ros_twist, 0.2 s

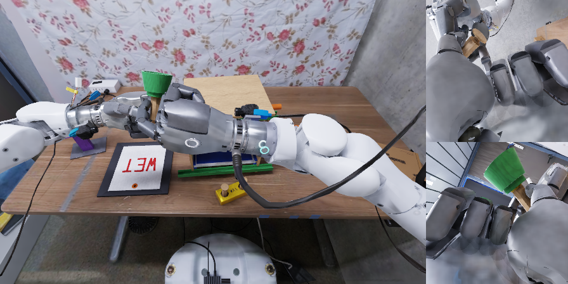R 347 139 384, 83 53 14, 54 -73 -41, 14, tips -54 -152 226, -54 -174 228, -20 -142 134, -1 -145 130, 17 -145 120. L 335 140 365, -77 -62 10, 54 -74 -41, 27, tips -75 149 215, -76 185 216, -35 150 115, -16 152 116, 7 157 113. Camera 42 28 609, 68 1 -74, 0 -100 -1

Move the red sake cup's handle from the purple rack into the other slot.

right_twist: {linear: {x: 0.001, y: 0.000, z: 0.002}, angular: {x: 0.00, y: 0.00, z: 0.00}}
right_gripper: {position: 0.000}
right_thumb: {thumb_x: 0.000, thumb_y: 0.000, thumb_z: 0.000}
right_index: {index_x: 0.000, index_y: 0.000, index_z: 0.000}
right_middle: {middle_x: 0.000, middle_y: 0.000, middle_z: 0.000}
right_ring: {ring_x: 0.000, ring_y: 0.000, ring_z: 0.000}
right_little: {little_x: 0.000, little_y: 0.000, little_z: 0.000}
left_twist: {linear: {x: 0.014, y: 0.012, z: -0.007}, angular: {x: 0.01, y: 0.00, z: 0.00}}
left_gripper: {position: 0.029}
left_thumb: {thumb_x: 0.000, thumb_y: 0.000, thumb_z: 0.000}
left_index: {index_x: 0.000, index_y: 0.000, index_z: 0.000}
left_middle: {middle_x: 0.000, middle_y: 0.000, middle_z: 0.000}
left_ring: {ring_x: 0.000, ring_y: 0.000, ring_z: 0.000}
left_little: {little_x: 0.000, little_y: 0.000, little_z: 0.000}
